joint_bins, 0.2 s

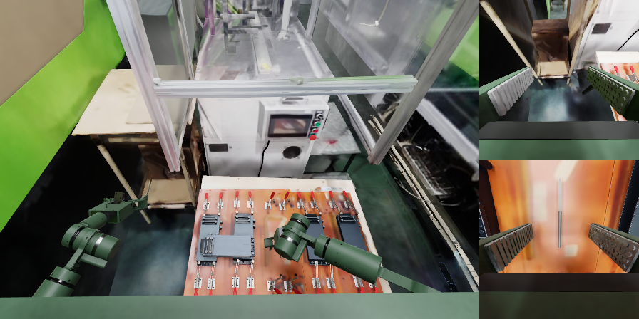R joints 122 -100 25 45 19 -66 -123, 459 -174 35, 15 0 -99, -2 -100 0, 85. L joints -77 -90 106 -102 20 44 -21, 604 413 202, 74 0 -67, -2 -100 -1, 85. Torso joints 295. Base. Camera 113 4 984, 66 -1 -75, -1 -100 0

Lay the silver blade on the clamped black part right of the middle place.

130 126 128 123 130 129 128 189 128 128 128 128 128 128 128 255 128 128 128 128
